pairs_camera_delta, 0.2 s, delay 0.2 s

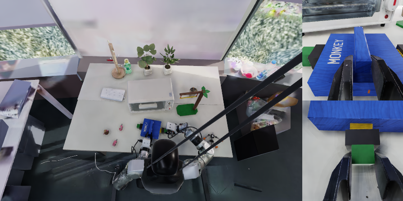R 108 218 1152, -70 23 68, 17 -87 46, 24. L -9 226 1114, 20 -79 59, 98 17 -10, 18. Camera 1137, -1 -47 -88

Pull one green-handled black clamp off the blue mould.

R: position x=+26 y=+4 z=-1 rotation rx=-0.9 ry=+0.4 rz=+0.2 grip=-24 | L: position x=-3 y=-1 z=+1 rotation rx=-1.0 ry=-0.8 rz=-0.5 grip=-18
